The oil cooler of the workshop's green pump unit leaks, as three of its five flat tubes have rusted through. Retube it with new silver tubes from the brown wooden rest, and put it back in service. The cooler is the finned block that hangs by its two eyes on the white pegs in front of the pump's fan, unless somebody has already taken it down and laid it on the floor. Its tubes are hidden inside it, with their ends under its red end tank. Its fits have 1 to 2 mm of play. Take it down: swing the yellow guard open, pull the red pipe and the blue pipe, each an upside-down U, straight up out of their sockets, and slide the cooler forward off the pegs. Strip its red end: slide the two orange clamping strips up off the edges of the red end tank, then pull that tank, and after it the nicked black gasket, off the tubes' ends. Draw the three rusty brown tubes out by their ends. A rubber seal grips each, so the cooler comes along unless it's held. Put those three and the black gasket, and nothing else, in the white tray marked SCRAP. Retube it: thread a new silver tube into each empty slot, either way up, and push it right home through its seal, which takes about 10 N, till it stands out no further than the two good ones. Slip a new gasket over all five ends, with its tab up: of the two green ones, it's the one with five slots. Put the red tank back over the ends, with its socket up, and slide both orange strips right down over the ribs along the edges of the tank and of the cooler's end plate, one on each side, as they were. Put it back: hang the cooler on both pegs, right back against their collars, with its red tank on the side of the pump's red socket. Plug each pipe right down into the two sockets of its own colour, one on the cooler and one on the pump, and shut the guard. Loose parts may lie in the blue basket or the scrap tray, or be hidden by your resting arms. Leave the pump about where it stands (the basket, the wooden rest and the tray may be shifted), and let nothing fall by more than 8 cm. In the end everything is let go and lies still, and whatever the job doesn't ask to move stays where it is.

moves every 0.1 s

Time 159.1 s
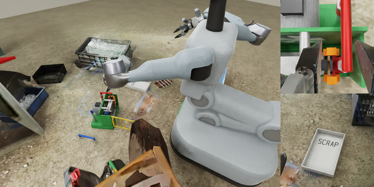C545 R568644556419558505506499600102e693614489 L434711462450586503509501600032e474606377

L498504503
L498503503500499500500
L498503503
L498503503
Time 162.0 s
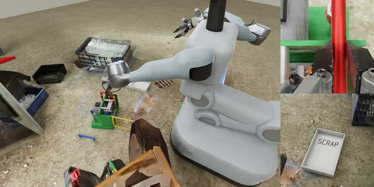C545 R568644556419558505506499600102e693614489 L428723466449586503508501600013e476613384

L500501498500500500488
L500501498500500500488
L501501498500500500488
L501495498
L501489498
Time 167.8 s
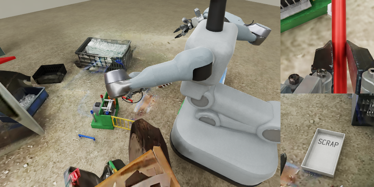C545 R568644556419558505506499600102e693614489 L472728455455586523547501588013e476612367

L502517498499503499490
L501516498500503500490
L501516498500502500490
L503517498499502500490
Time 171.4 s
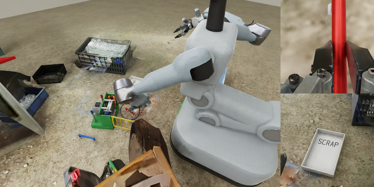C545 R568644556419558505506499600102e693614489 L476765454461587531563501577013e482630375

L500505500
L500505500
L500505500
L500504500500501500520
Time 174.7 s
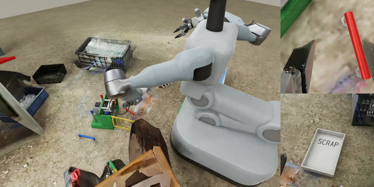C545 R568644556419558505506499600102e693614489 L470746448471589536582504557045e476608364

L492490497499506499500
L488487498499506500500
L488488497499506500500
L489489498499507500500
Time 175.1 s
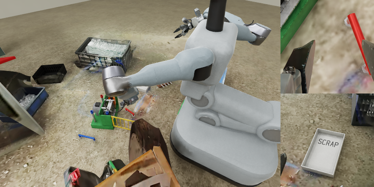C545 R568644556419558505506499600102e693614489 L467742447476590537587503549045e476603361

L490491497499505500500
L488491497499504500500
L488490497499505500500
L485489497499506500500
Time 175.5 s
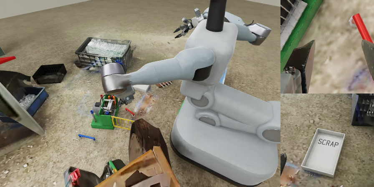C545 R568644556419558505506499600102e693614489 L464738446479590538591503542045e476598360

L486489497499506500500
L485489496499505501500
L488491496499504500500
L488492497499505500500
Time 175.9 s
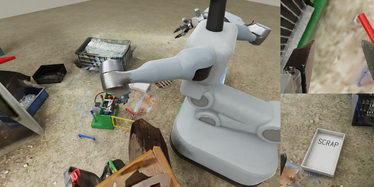C545 R568644556419558505506499600102e693614489 L461735445482591538593503536045e476595359

L487490497498506500500
L485489496498505500500
L485489497499506501500
L486490496499506501500
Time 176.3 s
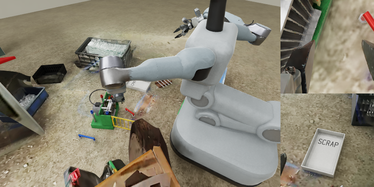C545 R568644556419558505506499600102e693614489 L457731444487592538597503525045e476590359

L488492496499504500500
L487491497499504500500
L487490496499505500500
L485489496499506500500
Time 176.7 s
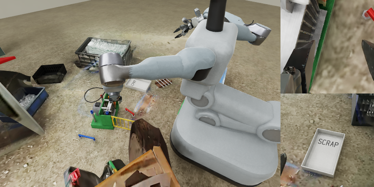C545 R568644556419558505506499600102e693614489 L453728442491592538598503518045e476587359

L485490496498506500500
L484490496498506501500
L488491498499504501500
L488492498499504500500
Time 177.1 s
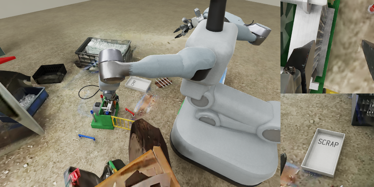C545 R568644556419558505506499600102e693614489 L449724440494593537599503510045e476584359

L488492498499506500500
L483490497499507501500
L483491496499507500500
L483491497499506500500
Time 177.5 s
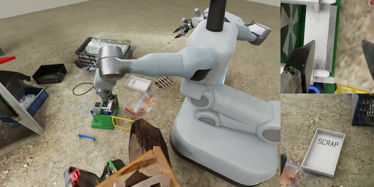C545 R568644556419558505506499600102e693614489 L445722439498593536600502500045e476582361

L487493498499503501500
L492499501
L496504502500502500500
L497506502
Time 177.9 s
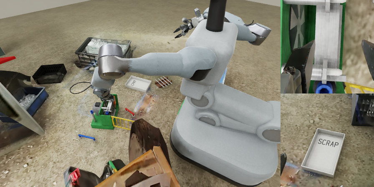C545 R568644556419558505506499600102e693614489 L442722439499594535600502497045e475582363

L495505501
L496504501499501500500
L497503501
L497503502500501500500
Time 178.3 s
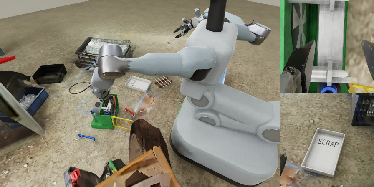C545 R568644556419558505506499600102e693614489 L441723439499594535600502496045e475583365

L497504501
L497504502500502500500
L497504502
L497503502
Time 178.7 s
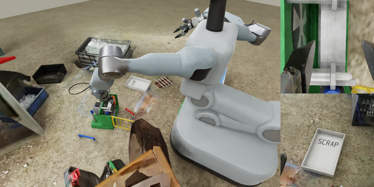C545 R568644556419558505506499600102e693614489 L441725439500594535600502494045e475584366

L497503501
L497503502500501500500
L497504502
L497503502500501500500
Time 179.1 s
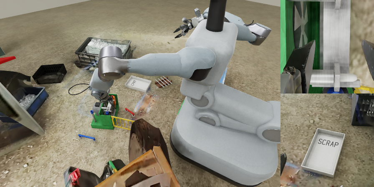C545 R568644556419558505506499600102e693614489 L440727439501594535600502493045e474586367

L498501502
L499499502
L499499502
L499499502
L500499502
L500499502
L500499502
L500499502
L500499502
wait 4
L500506502
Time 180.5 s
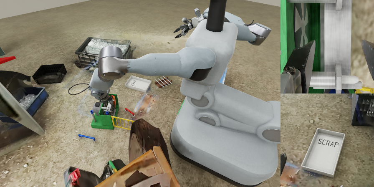C545 R568644556419558505506499600102e693614489 L439727440501594535600502493045e474586368

L500511504
L500515505
L499515504
L499514504500500500500
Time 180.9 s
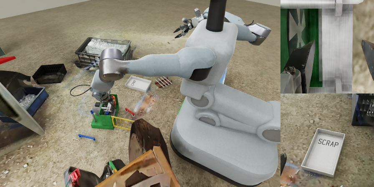C545 R568644556419558505506499600102e693614489 L440732442501594534600502492045e474590371

L499510503
L499510503
L499512504
L500515504
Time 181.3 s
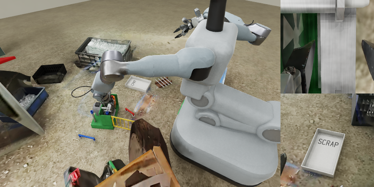C545 R568644556419558505506499600102e693614489 L440736443501594534600501492045e473594374

L499510503
L498505501500500501460
L497501500500500501460
L499500500500500500467
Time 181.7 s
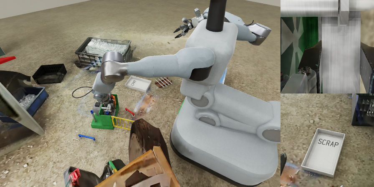C545 R568644556419558505506499600102e693614489 L440739444501594534600502492029e473596375

L500500499500500500472
L499501499500500500472
L499501499500500500472
L504500499
L508499499
L514500498
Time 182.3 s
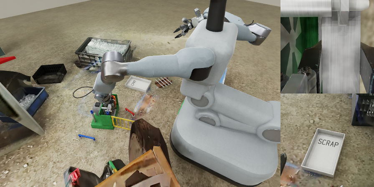C545 R568644556419558505506499600102e693614489 L441739444500594534600503492029e473595375

L516500498
L512500498
L512498499
L510496499
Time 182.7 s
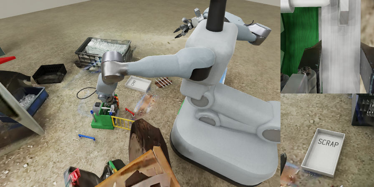C545 R568644556419558505506499600102e693614489 L447739443501594534600501492029e474594373

L508494501
L506494501
L505495501
L504495501
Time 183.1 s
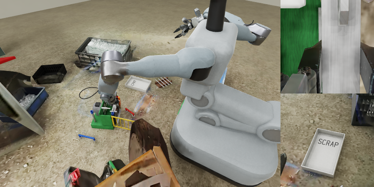C545 R568644556419558505506499600102e693614489 L451738443502594534600501492029e474592371

L503494501
L503494501
L503494501
L502494502
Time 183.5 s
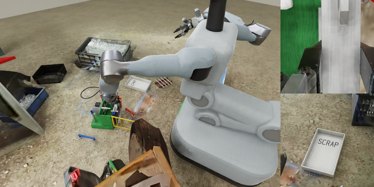C545 R568644556419558505506499600102e693614489 L453737442502594534600501492029e474591370

L502495502
L501495502
L501495501
L501495501
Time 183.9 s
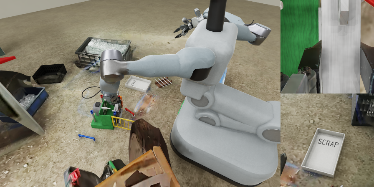C545 R568644556419558505506499600102e693614489 L455737442502594534600501491029e474590370

L501495501
L501495501
L501495501
L501495502
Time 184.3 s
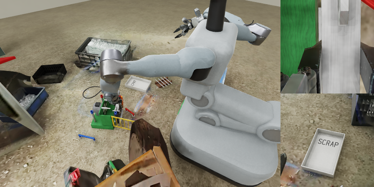C545 R568644556419558505506499600102e693614489 L457736442501594534600502491029e474589369

L501495502
L502495502
L500495501
L499496501
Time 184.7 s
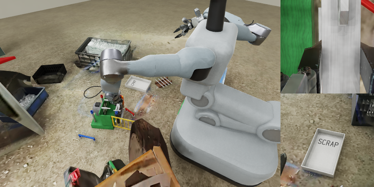C545 R568644556419558505506499600102e693614489 L458735442502594534600502491029e474589368

L497497502
L497497502
L497497502
L497497502
L497497502
L497497502
L497497502
L498498501
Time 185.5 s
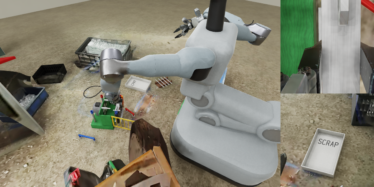C545 R568644556419558505506499600102e693614489 L458735442501594534600502492029e474588368

L499499501
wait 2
L505498504500503500490
L510496507500505500490
L514495510500507500490
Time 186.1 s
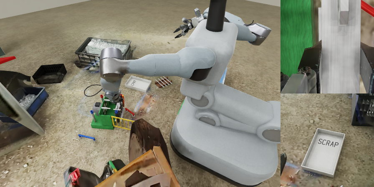C545 R568644556419558505506499600102e693614489 L459734444502594534599502488029e474588369

L515496509500507499490
L514496508500507499490
L512496507500506500490
L513496507500506500490
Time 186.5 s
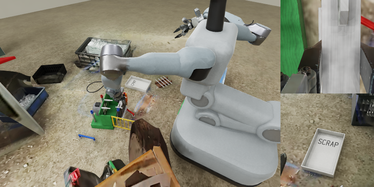C545 R568644556419558505506499600102e693614489 L464732447505594534598502480029e474586371

L514496508500507500490
L514497508500507500490
L514497508500507500490
L514497507500507500490
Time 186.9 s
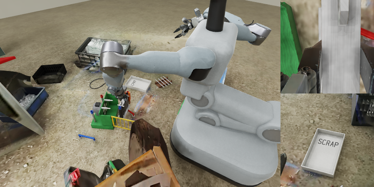C545 R568644556419558505506499600102e693614489 L469730450508594533595502470029e474585375

L514497507500507500490
L513497507499506499490
L514498507499506499490
L513498508500507500490
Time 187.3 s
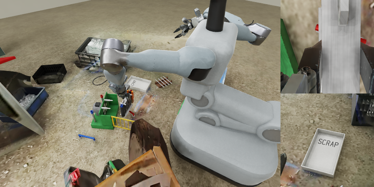C545 R568644556419558505506499600102e693614489 L474730453511594532593501463029e474584378

L513498508500507500490
L515497509500507500490
L514497508500507500490
L514498508500507500490
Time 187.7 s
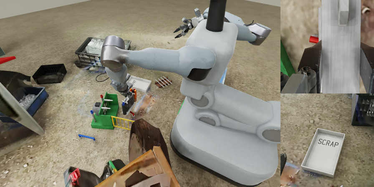C545 R568644556419558505506499600102e693614489 L479729456514594531589502454029e474583381

L514499508500506500490
L515499509500506499490
L515499509500507499490
L513500509500507500490
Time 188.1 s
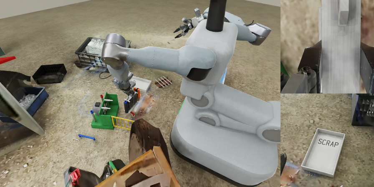C545 R568644556419558505506499600102e693614489 L485728459517594529584501446029e474582386

L512500508500506500490
L513501508500507500490
L514502509500507500490
L514503509500507500490
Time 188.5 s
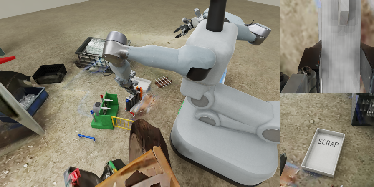C545 R568644556419558505506499600102e693614489 L490728463520594528579502438029e475582391

L513504508500507499490
L513504507500507499490
L511504507500506500490
L511505507500506500490
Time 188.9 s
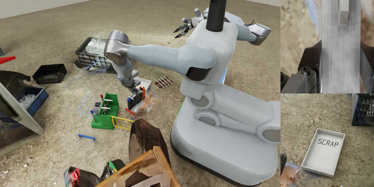C545 R568644556419558505506499600102e693614489 L494729465522594526573502432029e475583395

L512506507500506500490e500511504
L512507507500506500490e499513503
L513507507500506499490
L512508507500507500490
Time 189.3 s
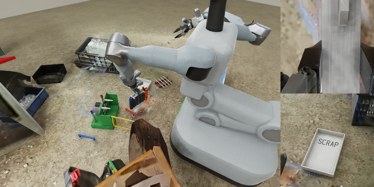C545 R568644556419558505506499600102e693614489 L499732468525594524566502425029e476587398

L511506507500506500490
L510507506500505500490e500513503
L510509506500506500490e500517501
L511511506500506499490
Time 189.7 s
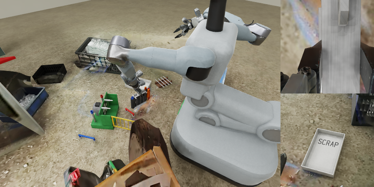C545 R568644556419558505506499600102e693614489 L503735470526594522559502419029e476591400

L510511506500506499490
L510510507500506500490
L510510506500506500490
L511510505499506500490e501519501
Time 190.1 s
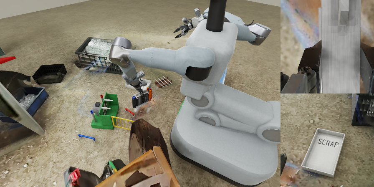C545 R568644556419558505506499600102e693614489 L506738473528594520553502415029e477594404

L510512504499506500490e501522498
L511511506500505499490
L510510506500505499490
L509509505500505499490
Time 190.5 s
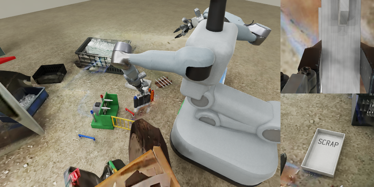C545 R568644556419558505506499600102e693614489 L510742475530594517546502411029e478601406

L508509504500505500490e502517499
L507509503500505500490e501519496
L506506502
L503506502
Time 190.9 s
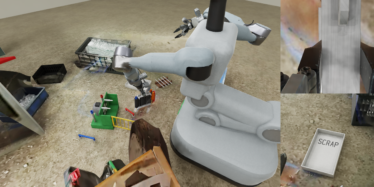C545 R568644556419558505506499600102e693614489 L512745476531594515540502408029e479607405

L502507501
L504508501e501515495
L504508501500501500490e501517493
L504507500
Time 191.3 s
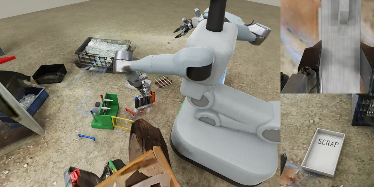C545 R568644556419558505506499600102e693614489 L512748476531594515539502408029e479611404

L503506500
L502506500500501500490
L502506501
L503506501e502514494
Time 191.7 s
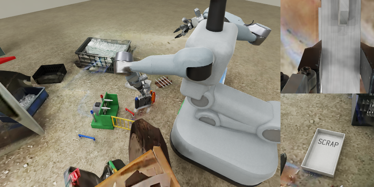C545 R568644556419558505506499600102e693614489 L512749477531594515539502408029e480612405

L503506500e502516492
L503506500499500499490
L502504501
L502504501
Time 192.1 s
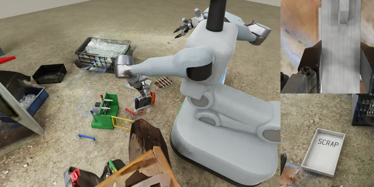C545 R568644556419558505506499600102e693614489 L512751477531594514538502408029e480616403

L503505500e502511494
L503505499e502513493
L503505499
L502505500
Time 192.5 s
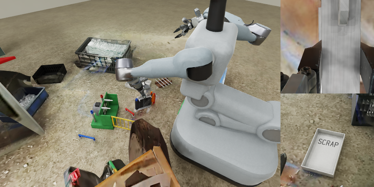C545 R568644556419558505506499600102e693614489 L513753477531594514538502407029e481619401

L502503500500500500516
L503502500500500500516
L503501500500500500515
L503502498500501500505
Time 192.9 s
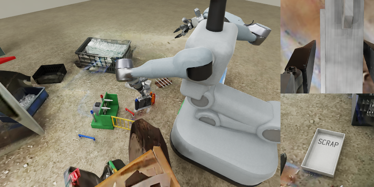C545 R568644556419558505506499600102e693614489 L513753477531594515538502408044e481620401

L502502498
L502503498
L501503497
L502503497
L501503497
L501503497
L501503497
L501503497
L501503497
L501503497
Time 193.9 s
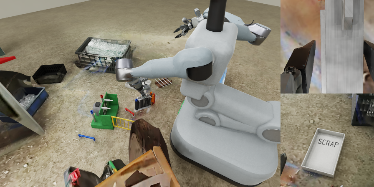C545 R568644556419558505506499600102e693614489 L513753477531594515537502407044e481620401

L502502498
L501501499
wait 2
L499500499501499497500
L497500498502499494500
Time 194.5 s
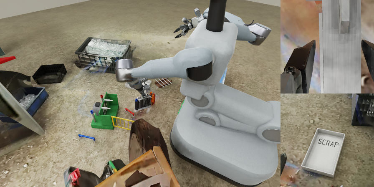C545 R568644556419558505506499600102e693614489 L514753477533593515537502407044e481620401

L493500496502499493500
L492500498502499494500
L494500499502499495500
L495500498501499496500e502510491
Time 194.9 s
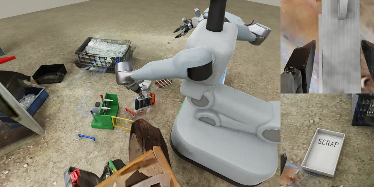C545 R568644556419558505506499600102e693614489 L512753476541589518538502407044e481623398

L495500498501499496500e502511490
L496500499502499494500
L494500498502499494500
L492500498502499495500
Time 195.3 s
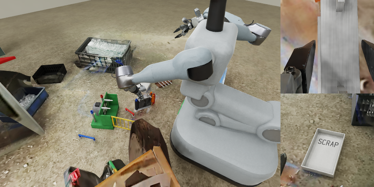C545 R568644556419558505506499600102e693614489 L511752476548585521538501407044e482626395

L493500498502499495500
L495500498502499495500
L495501498501499497460
L497500499500499499460
